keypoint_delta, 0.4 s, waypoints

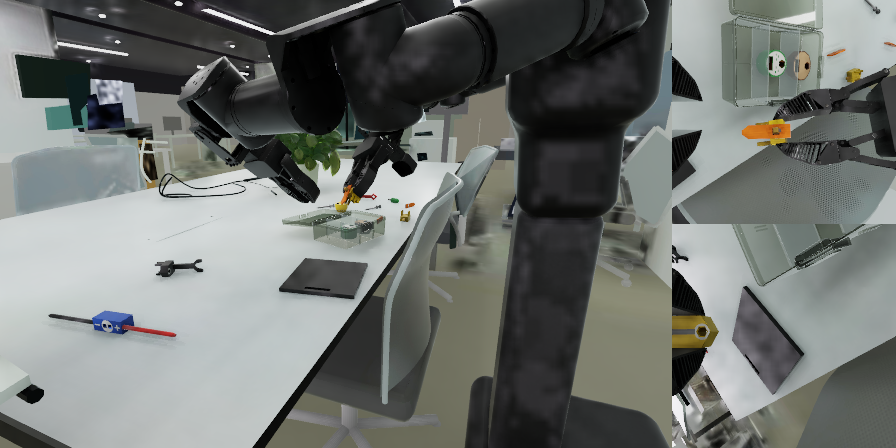R 39 159 814, -39 64 -67, 59 -39 -71, 24. L -56 156 754, 63 68 38, 65 -18 -74, 22. Camera 297, 0 28 96, 100 1 0

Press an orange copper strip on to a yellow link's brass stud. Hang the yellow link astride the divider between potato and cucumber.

R499503516513483472493481491 L446509478502500497495501503
